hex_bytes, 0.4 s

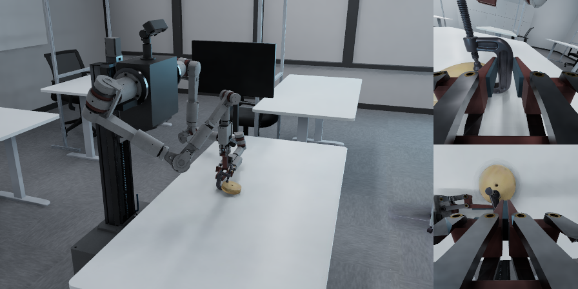R 38 726 1728, 1 100 -1, -35 0 -94, 0. L 16 804 1766, -37 11 -92, -92 -19 34, 21. Camera 865, 0 34 94, 100 0 0

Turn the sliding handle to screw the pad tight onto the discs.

7A86F27F0800800800FFF8098017FC800800800FFF
